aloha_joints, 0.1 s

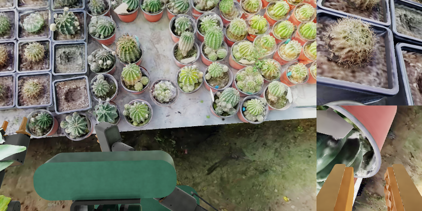R joints 143 -125 36 70 -8 -65 -54, 291 155 168, 26 56 -79, -87 -22 -44, 12. L joints -87 -98 105 -139 22 24 -23, 345 424 241, 92 -1 -38, 10 -95 28, 72. Camera 222 -56 1101, 19 -1 -98, -2 -100 0
[-1.512, -1.718, 1.832, -2.431, 0.384, 0.418, -0.407, 1.00, 2.503, -2.174, 0.634, 1.227, -0.145, -1.142, -0.949, 0.17]

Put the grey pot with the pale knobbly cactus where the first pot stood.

[-1.512, -1.718, 1.832, -2.431, 0.384, 0.418, -0.407, 1.00, 2.420, -2.083, 0.640, 1.418, -0.259, -1.222, -0.946, 0.16]
